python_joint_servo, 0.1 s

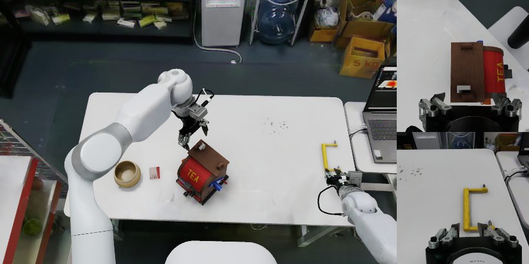R joints -19 17 -46 80 86 -9 7, 557 -513 46, 71 -2 -71, -2 -100 1, 34. L joints 137 80 -82 -51 -46 -13 75, 578 26 228, -18 -19 -96, -75 66 1, 88. Camera 48 -13 1338, 46 3 -89, 3 -100 -2
right.servo_j([-0.340, 0.292, -0.801, 1.390, 1.506, -0.160, 0.130])
right.gripper.move(0.034)
left.servo_j([2.396, 1.400, -1.423, -0.885, -0.809, -0.231, 1.312])
left.gripper.move(0.088)

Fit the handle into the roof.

right.servo_j([-0.338, 0.321, -0.800, 1.357, 1.492, -0.161, 0.130])
right.gripper.move(0.035)
